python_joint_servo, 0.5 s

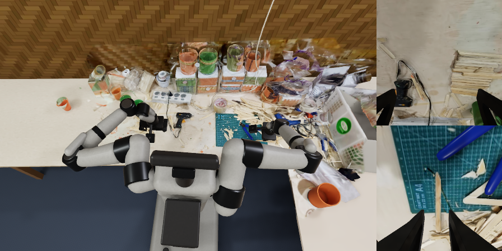R joints -39 74 -61 -91 -9 7 -52, 365 -422 53, 0 0 -100, 100 -5 0, 28. L joints -4 73 -6 -141 -23 -50 -92, 315 178 179, 2 -1 -100, -1 100 -1, 89. Camera -199 -22 1207, 47 3 -88, 6 -100 0
right.servo_j([-0.674, 1.288, -1.056, -1.582, -0.153, 0.130, -0.905])
right.gripper.move(0.028)
left.servo_j([-0.069, 1.269, -0.097, -2.466, -0.406, -0.877, -1.607])
left.gripper.move(0.089)

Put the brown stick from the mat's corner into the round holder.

right.servo_j([-0.656, 1.272, -1.049, -1.556, -0.169, 0.111, -0.902])
left.servo_j([-0.069, 1.267, -0.100, -2.472, -0.408, -0.870, -1.610])
